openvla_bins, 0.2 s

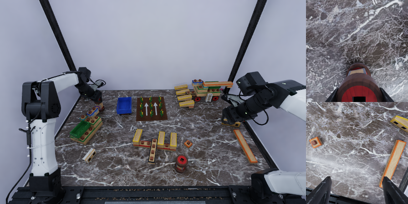R 337 75 615, -10 44 89, 96 -18 20, 63. L -361 -12 908, 15 47 87, 94 21 -28, 51. Camera 660, -1 -76 -65

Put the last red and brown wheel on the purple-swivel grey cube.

128 128 128 128 128 128 173 128 129 129 128 128 128 26
